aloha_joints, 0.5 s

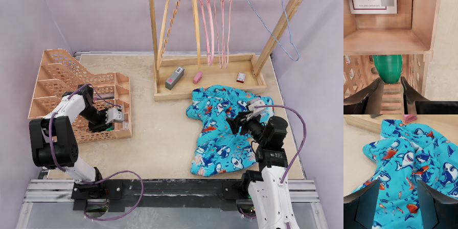R joints -9 32 22 -8 -35 -9, 254 -249 184, 86 44 -25, 46 -89 -1, 53. L joints 7 92 57 -56 21 90, 257 309 52, 1 -36 -93, -99 -13 4, 24. Camera -159 6 953, 48 0 -88, 0 -100 0
[0.119, 1.611, 0.988, -0.984, 0.362, 1.566, 0.27, -0.151, 0.551, 0.376, -0.135, -0.604, -0.162, 0.61]

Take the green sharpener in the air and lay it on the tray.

[0.143, 1.561, 1.268, -1.315, 0.378, 1.597, 0.22, -0.151, 0.551, 0.376, -0.135, -0.604, -0.162, 0.62]
